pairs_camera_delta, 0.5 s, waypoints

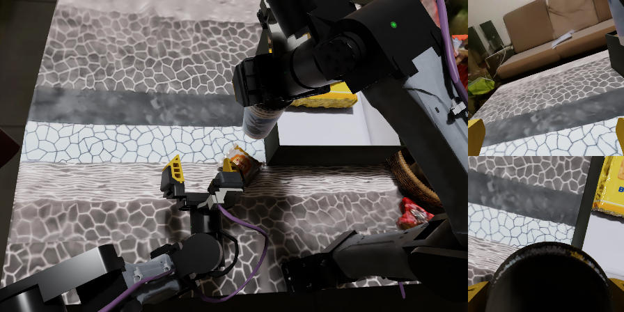R 58 -116 531, -27 -4 96, 94 -22 26, 77. L -59 12 620, -8 -95 30, 89 7 46, 93. Camera 730, 13 -37 -92

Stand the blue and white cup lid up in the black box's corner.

R: position x=+90 y=-22 z=+34 rotation rx=+0.2 ry=+8.2 rz=+19.6 grip=-5 | L: position x=-68 y=-1 z=-30 rotation rx=-10.1 ry=-5.5 rz=+7.3 grip=+1
